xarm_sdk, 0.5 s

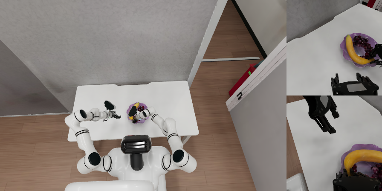R 426 50 88, 20 38 -90, 90 -44 1, 13. L 450 195 149, 40 -31 -86, -62 -78 0, 58. Camera -126 -43 1468, 50 0 -87, -2 -100 -1
right.set_servo_cartesian([426.1, 49.9, 88.0, 179.1, -25.6, 64.0])
right.set_gripper_position(175)
left.set_servo_cartesian([449.9, 195.4, 148.8, -179.7, -30.2, -38.6])
left.set_gripper_position(791)

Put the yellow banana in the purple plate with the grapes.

right.set_servo_cartesian([425.4, 48.0, 85.3, 179.3, -25.3, 63.6])
right.set_gripper_position(0)
left.set_servo_cartesian([449.7, 195.5, 148.7, -179.6, -30.1, -38.6])
left.set_gripper_position(811)
